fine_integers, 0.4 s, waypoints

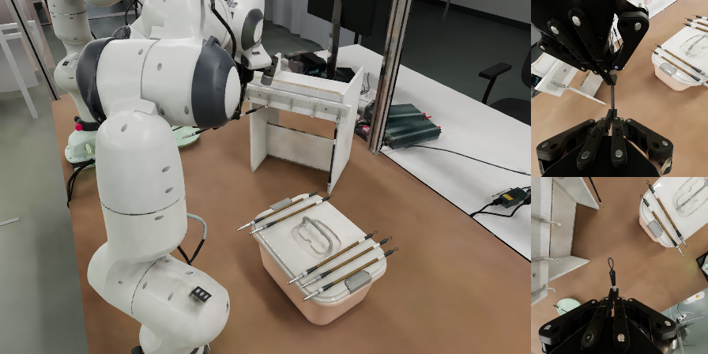R 357 -45 352, -10 8 -99, -58 -82 -1, 6. L 301 -7 316, 59 -2 -81, -43 -85 -30, 6. Camera -12 -938 878, 36 70 -62, 89 -46 -1
35672,-4546,35202,-29463,9358,1855,643,30122,-670,31591,-27403,7873,-8942,647

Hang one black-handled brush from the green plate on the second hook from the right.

35874,-4690,34959,-29623,9450,1797,0,30253,-546,31467,-27400,7840,-8909,29
